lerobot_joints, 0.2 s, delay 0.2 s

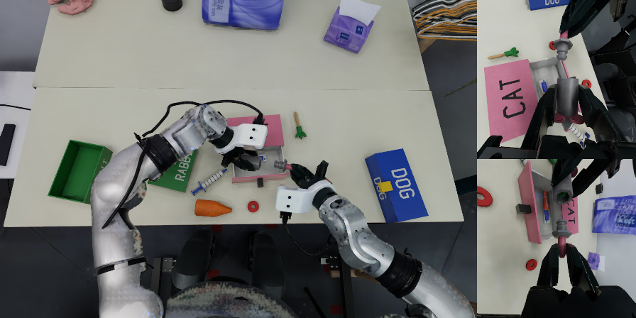R joints -50 -75 55 -40 8 36 25, 311 -83 116, 61 44 -65, 69 10 72, 11. L joints -84 42 -79 27 -53 22 -68, 313 12 106, -16 -67 -72, -98 5 18, 30. Camera 146 34 691, 27 2 -96, 19 -98 3
{"right_j1.pos": -49.8, "right_j2.pos": -74.7, "right_j3.pos": 55.0, "right_j4.pos": -39.8, "right_j5.pos": 8.0, "right_j6.pos": 36.1, "right_j7.pos": 25.3, "right_grip.pos": 14, "left_j1.pos": -84.2, "left_j2.pos": 41.6, "left_j3.pos": -79.1, "left_j4.pos": 26.8, "left_j5.pos": -52.9, "left_j6.pos": 21.9, "left_j7.pos": -68.1, "left_grip.pos": 36}

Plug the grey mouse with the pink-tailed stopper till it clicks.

{"right_j1.pos": -54.2, "right_j2.pos": -72.8, "right_j3.pos": 57.5, "right_j4.pos": -42.3, "right_j5.pos": 3.5, "right_j6.pos": 37.8, "right_j7.pos": 28.4, "right_grip.pos": 0, "left_j1.pos": -84.3, "left_j2.pos": 41.6, "left_j3.pos": -79.1, "left_j4.pos": 26.8, "left_j5.pos": -52.9, "left_j6.pos": 21.9, "left_j7.pos": -68.1, "left_grip.pos": 0}
